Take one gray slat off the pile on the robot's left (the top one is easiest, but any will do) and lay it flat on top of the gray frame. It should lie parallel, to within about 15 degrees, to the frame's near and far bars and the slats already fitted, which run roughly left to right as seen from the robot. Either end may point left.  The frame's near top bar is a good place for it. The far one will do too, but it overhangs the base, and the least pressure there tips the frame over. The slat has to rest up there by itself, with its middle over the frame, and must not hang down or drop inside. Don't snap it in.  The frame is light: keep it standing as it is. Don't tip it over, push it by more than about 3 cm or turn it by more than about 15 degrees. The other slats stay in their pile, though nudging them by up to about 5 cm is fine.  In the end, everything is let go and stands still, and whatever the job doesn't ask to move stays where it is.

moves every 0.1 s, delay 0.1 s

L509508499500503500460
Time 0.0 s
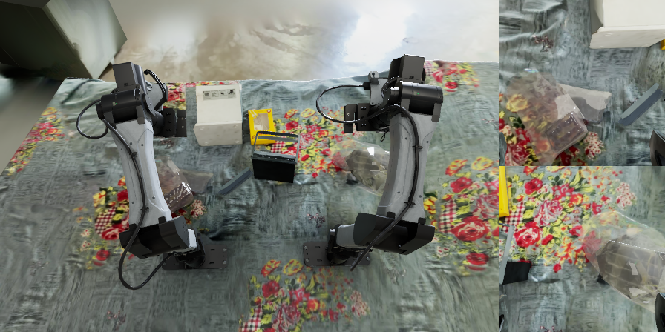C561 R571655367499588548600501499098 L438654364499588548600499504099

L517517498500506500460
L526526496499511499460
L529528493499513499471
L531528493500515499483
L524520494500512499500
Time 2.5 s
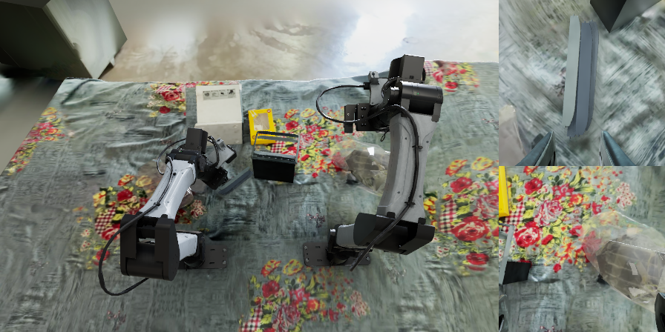C561 R571655367499588548600501499098 L472711356534590527573493432032

L505511495500505498500
L504511496500505498500
L504511495499505498500
L504509495499504498500
L504506496499503498500
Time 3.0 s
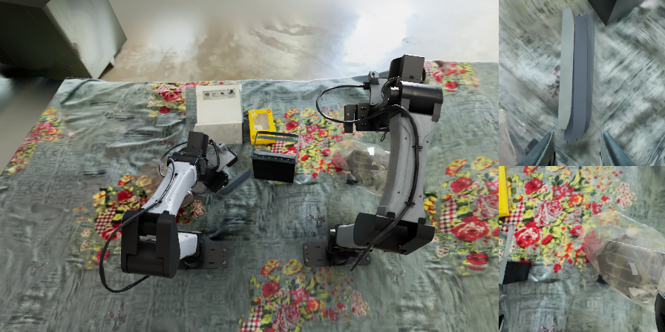C561 R571655367499588548600501499098 L472714355535590526571492430032

L504503497500502498500
L504503498500502497500
L504503497500502497500
L504503497500502498500
L503502497500502498500
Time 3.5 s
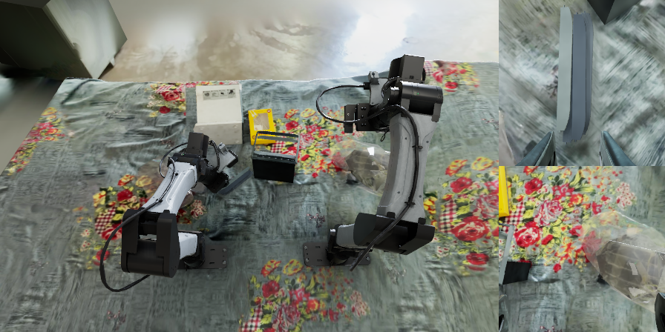C561 R571655367499588548600501499098 L472715355536590526570492429032

L503502497
L503502497
L503502497
L503502498
L503502497
L503501498
L502500499
L502500499
L502500499
L502500499
L502500499
L502500499
L502501499
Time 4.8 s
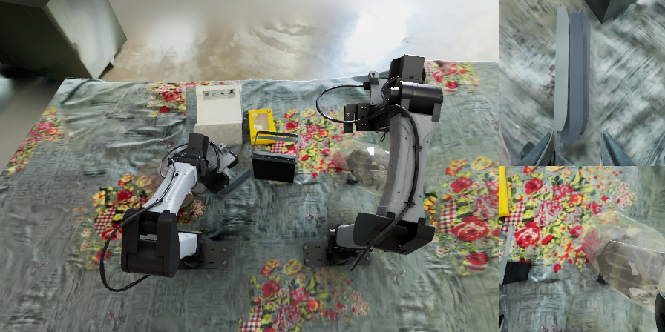C561 R571655367499588548600501499098 L473715354537590525570492429032

hold
hold
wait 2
L498512498499500499490
L496521497499500499490
L496525494498500499495
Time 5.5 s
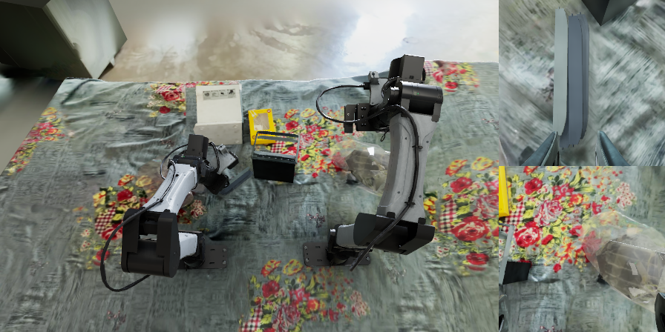C561 R571655367499588548600501499098 L473717355538589526569491428025

L497523493
L497519495
L497516496
L498514496
L499510497
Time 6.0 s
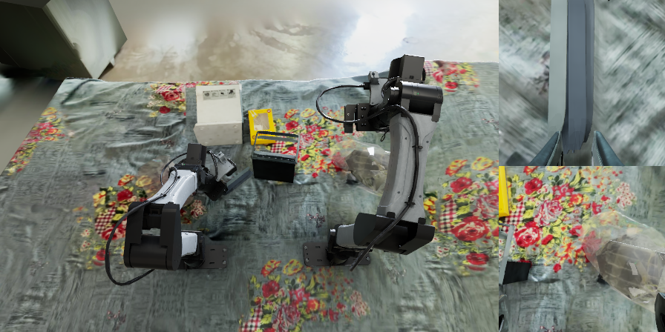C561 R571655367499588548600501499098 L471725353539589525569490428022

L499509498
L499509499
L499511498
L500508498
L499507498
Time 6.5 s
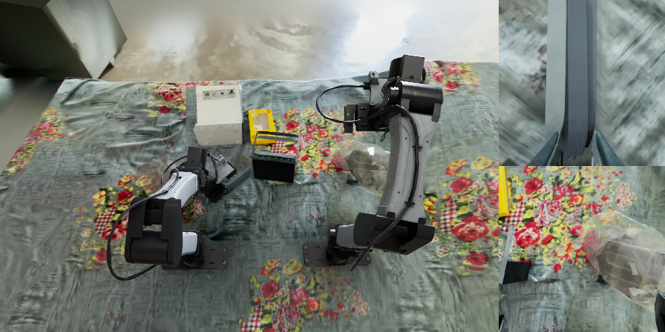C561 R571655367499588548600501499098 L471729353539589525569490428022

L500505499
L500505499
L500503499
L500502499
L500502499
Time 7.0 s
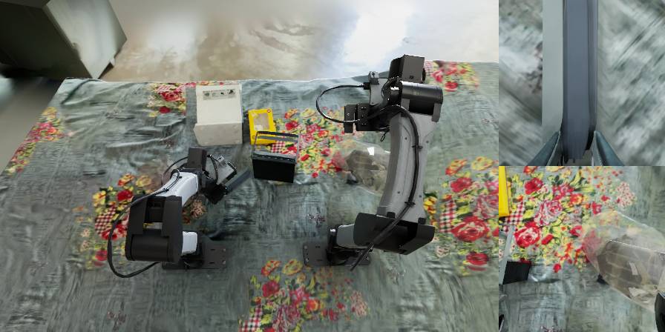C561 R571655367499588548600501499098 L471730352539589525569490428022

L500502499
L500502499
L500502499
L500502499
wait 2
L500501499499500500495
L500501499499500500495
L500501499499500500492
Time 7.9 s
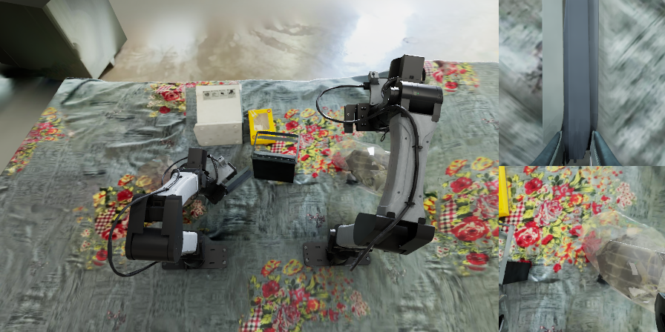C561 R571655367499588548600501499098 L471730352539589525569490428019

L500501499499500500492
L499500499499500500494
L499500499499500500495
L499500500499500500495
L499500500499500501495
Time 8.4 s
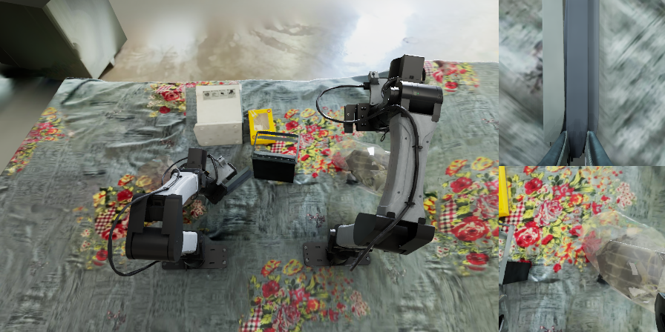C561 R571655367499588548600501499098 L471730352540589525569489428014

L499500500499500501506
hold
hold
hold
L499495506501500501500
L500490512503500501500
